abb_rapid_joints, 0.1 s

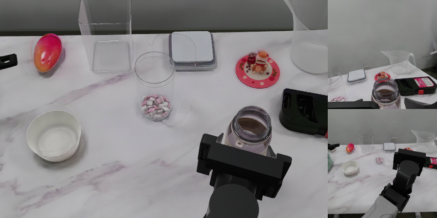R joints -58 44 24 19 -21 0, 214 -235 217, 79 -61 -1, -61 -79 -1, 74. Camera -71 8 813, 55 -20 -81, -34 -94 0
MoveAbsJ [-58.4,43.6,24.1,18.9,-20.6,0.0], vmax, fine, tool0;
g_MoveTo 74.0;

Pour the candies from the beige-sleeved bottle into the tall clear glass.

MoveAbsJ [-58.4,43.7,24.2,18.3,-20.5,-0.1], vmax, fine, tool0;
g_MoveTo 73.6;
